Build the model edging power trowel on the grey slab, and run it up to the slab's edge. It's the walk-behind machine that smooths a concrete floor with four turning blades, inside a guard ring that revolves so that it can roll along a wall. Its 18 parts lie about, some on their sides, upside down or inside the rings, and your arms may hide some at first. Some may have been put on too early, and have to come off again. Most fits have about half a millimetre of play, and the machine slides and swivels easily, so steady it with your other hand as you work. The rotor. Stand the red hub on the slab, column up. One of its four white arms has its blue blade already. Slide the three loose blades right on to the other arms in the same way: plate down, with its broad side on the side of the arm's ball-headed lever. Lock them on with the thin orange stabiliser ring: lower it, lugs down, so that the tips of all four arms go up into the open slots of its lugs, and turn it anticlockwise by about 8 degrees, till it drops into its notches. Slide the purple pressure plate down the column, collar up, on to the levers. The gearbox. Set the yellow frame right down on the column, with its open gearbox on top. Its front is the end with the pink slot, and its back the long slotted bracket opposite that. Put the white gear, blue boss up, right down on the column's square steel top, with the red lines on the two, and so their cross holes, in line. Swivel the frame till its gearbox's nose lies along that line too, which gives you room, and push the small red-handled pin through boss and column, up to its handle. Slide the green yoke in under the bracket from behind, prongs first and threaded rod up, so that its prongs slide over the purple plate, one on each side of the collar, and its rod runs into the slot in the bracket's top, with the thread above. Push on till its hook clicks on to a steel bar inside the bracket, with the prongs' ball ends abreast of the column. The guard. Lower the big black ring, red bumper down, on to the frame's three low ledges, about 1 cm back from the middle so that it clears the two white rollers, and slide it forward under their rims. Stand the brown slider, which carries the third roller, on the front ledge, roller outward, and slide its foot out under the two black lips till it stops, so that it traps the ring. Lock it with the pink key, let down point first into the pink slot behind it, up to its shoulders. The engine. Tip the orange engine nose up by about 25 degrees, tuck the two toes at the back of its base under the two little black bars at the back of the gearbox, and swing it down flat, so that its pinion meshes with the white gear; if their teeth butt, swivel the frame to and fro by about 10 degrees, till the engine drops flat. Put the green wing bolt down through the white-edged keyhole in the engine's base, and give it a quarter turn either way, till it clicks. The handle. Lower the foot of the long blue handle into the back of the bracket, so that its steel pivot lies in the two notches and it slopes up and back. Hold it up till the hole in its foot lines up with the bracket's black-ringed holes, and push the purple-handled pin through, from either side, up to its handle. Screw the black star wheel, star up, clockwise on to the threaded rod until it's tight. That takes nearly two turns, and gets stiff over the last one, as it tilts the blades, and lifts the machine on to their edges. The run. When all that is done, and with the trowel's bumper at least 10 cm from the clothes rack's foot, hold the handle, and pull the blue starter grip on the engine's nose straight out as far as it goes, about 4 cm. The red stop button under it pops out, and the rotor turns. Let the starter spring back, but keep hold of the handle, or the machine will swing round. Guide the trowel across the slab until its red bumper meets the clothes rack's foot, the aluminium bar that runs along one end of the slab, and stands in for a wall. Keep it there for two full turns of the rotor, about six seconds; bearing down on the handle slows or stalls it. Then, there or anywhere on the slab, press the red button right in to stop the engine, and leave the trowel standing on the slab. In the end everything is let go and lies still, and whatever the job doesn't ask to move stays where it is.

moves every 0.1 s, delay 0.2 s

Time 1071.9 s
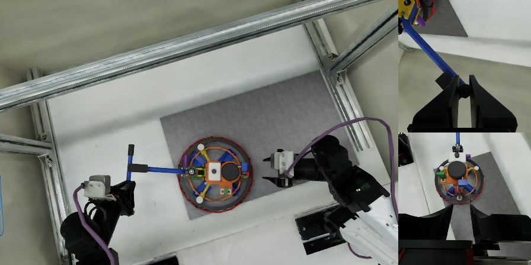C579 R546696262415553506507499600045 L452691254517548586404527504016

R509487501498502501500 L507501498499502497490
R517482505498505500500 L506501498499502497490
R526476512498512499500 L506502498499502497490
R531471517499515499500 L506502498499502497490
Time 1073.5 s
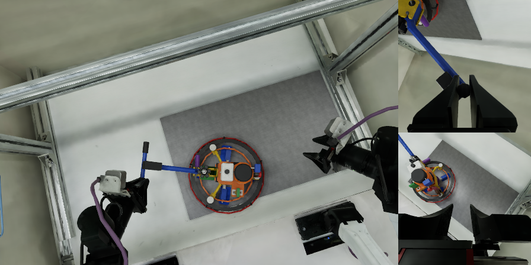C579 R577684278435558549562504578045 L463691257525549584405530510016

R544497502496528498500 L522499524502492501490
R545498500496528498500 L522497525502491502490
R544501497496528499500 L522497526502491502490
R543505495495528499500 L522497526502491502490
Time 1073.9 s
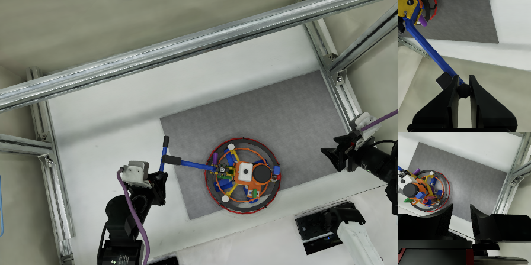C579 R590684279451561562581505558045 L476692261528550582406531514016

R542508492495528500500 L522497527502491501490
R541513490494527500500 L523497526502490501490
R536515489493524500500 L524497526502491501490
R530514490494521501500 L524498525502491501490
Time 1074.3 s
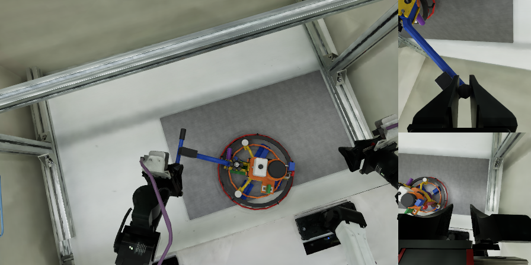C579 R603684278471562573594505533045 L487691267528550582406530514016

R518510494495514501500 L525497525502491501490
R510508496496508501500 L526497525503492501490
R505505498497504500500 L526496526503492501490
R503504498498503500500 L526495527503492500490
